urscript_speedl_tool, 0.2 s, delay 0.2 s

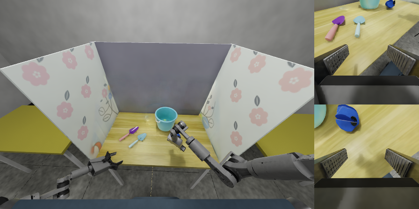R 165 789 433, 22 94 27, 78 0 -63, 81. L -284 806 346, 55 60 58, 73 -1 -69, 81. Base. Camera 877, 0 63 77, 100 -1 0

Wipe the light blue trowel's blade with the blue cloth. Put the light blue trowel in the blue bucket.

speedl(in_tool([0.000, 0.000, 0.000, 0.00, 0.00, 0.00]), a=5) # right
rq_move(0) # right
speedl(in_tool([0.000, 0.000, 0.000, 0.00, 0.00, 0.00]), a=5) # left
rq_move(0) # left
set_base([0.050, -0.013, 0.00])
